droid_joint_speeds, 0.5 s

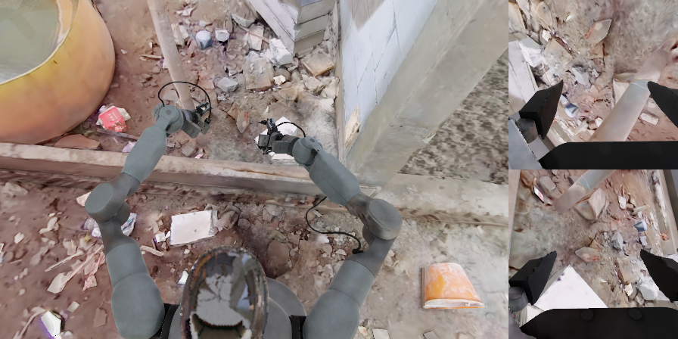R joints 17 58 -61 67 21 -1 -24, 727 -4 446, 54 62 -56, 74 -3 67, 92. L joints -15 -56 42 -54 27 -17 46, 791 224 445, 60 -25 -76, -57 55 -62, 92. Camera 44 -38 1574, 41 3 -91, 8 -100 1

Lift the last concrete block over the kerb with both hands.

[-0.08, -0.07, 0.01, 0.42, 0.13, -0.46, 0.12, 0.00, 0.07, 0.31, -0.03, -0.40, -0.18, 0.04, 0.26, 0.00]
